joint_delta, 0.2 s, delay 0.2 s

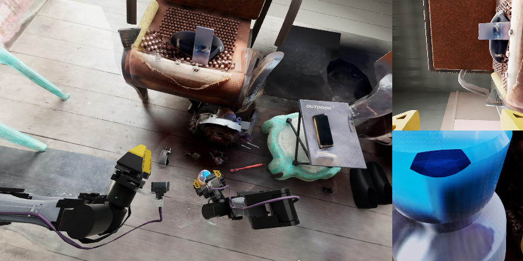R joints 98 105 17 32 61 51, 111 -113 155, 83 38 -41, 43 -90 4, 93. L joints -96 61 63 8 -71 101, 130 96 597, 91 -42 6, 6 -1 -100, 56. Camera 14 -3 1057, 36 -7 -93, -3 -100 7

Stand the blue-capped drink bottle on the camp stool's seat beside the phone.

R504499509484502506455 L500500500500500500501
